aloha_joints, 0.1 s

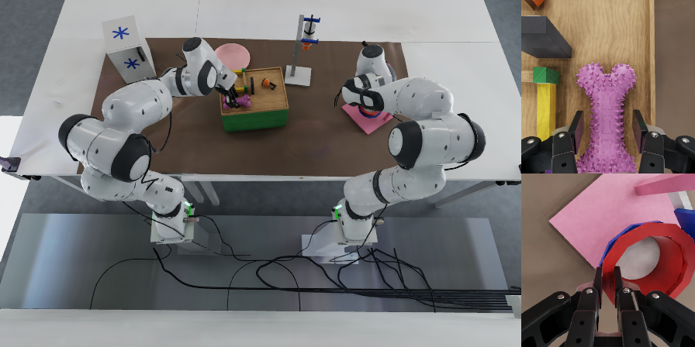R joints 6 -13 -6 -145 -19 133 16, 448 -445 102, 3 -22 -97, -2 -98 22, 14. L joints -21 -16 -12 -139 -28 133 71, 410 120 173, 3 -35 -94, -99 -13 1, 52. Camera -310 20 1193, 36 -1 -93, 1 -100 1
[-0.370, -0.278, -0.212, -2.429, -0.487, 2.324, 1.232, 0.59, 0.101, -0.228, -0.101, -2.524, -0.339, 2.319, 0.282, 0.16]

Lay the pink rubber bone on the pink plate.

[-0.369, -0.274, -0.212, -2.426, -0.488, 2.325, 1.233, 0.59, 0.096, -0.238, -0.105, -2.544, -0.347, 2.335, 0.286, 0.00]
